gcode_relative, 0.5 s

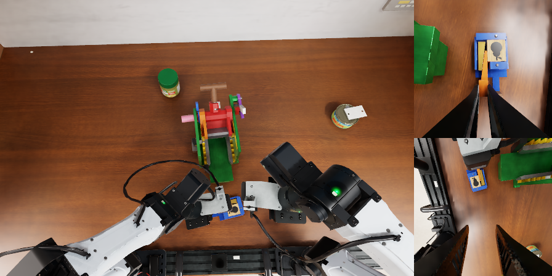R 146 -127 163, 9 12 -99, 99 -7 8, 45. L 147 26 20, 8 -48 -87, -98 -19 2, 13. Camera 67 31 785, 36 0 -93, -2 -100 -1

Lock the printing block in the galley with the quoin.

T1 G91 G1 X0.0 Y0.0 Z0.0 A0.0 B0.0 C0.0 S45.8
T2 G91 G1 X0.6 Y-3.9 Z0.3 A0.0 B0.0 C0.0 S0.0
